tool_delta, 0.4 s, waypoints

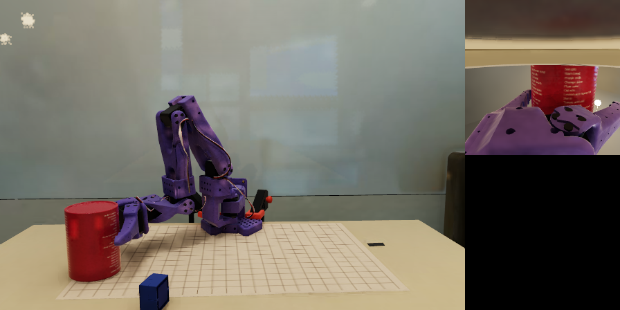R -205 165 505, -80 9 -59, 60 -1 -80, 86. Camera 216, 0 12 99, 100 1 0

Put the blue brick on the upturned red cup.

R451492469505520501501
